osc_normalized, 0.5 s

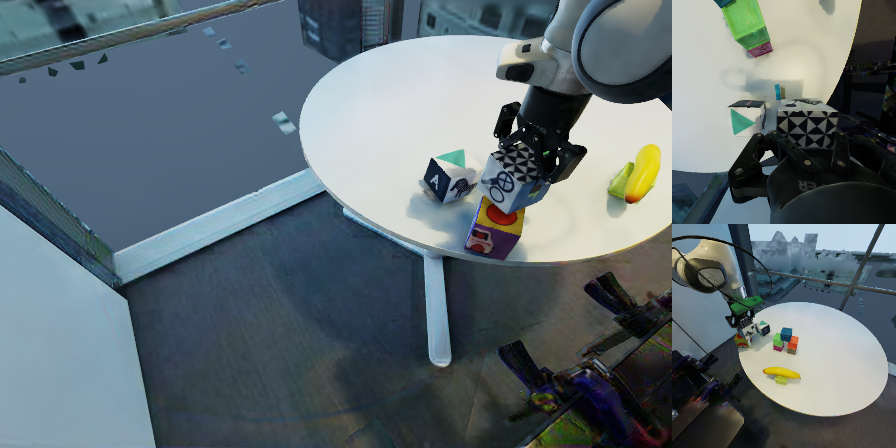R 483 -41 141, -1 -1 -100, -99 16 0, 73. Camera 275 413 539, 56 -27 -78, -50 -86 -6

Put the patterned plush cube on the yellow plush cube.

[-0.050, 0.128, -0.069, 0.000, 0.000, 0.000, 0.27]
